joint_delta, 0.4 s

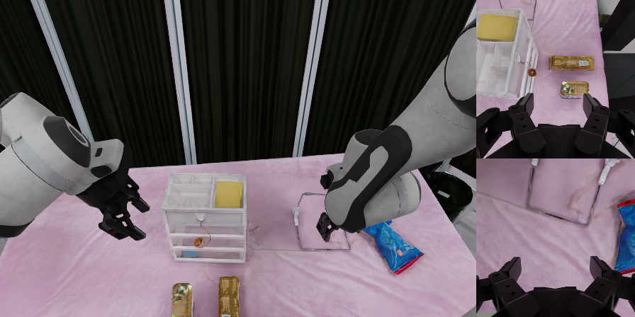R joints -12 26 9 -142 -20 168 -43, 457 -241 151, 1 0 -100, 24 -97 0, 85. L joints -7 -12 17 -154 -33 133 78, 387 232 339, 1 -46 -89, -100 -1 0, 62. Camera -80 48 940, 73 -3 -68, -5 -100 -1

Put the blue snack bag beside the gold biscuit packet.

R438529506546495482423500 L500500500500500500500501
